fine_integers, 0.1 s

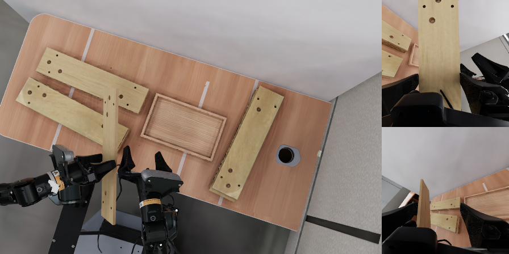R 173 -48 311, 81 47 -35, 15 -75 -64, 99. L 119 52 267, 64 -66 -41, -5 -56 83, 91. Camera 137 -197 1521, 12 4 -99, 33 -94 0
17349,-4847,31113,-21257,2537,-11859,9853,11876,5180,26695,20496,3401,7659,9125

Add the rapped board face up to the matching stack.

20041,-5579,27131,-23455,2554,-11174,9980,13847,5620,24597,21615,5407,7823,5045
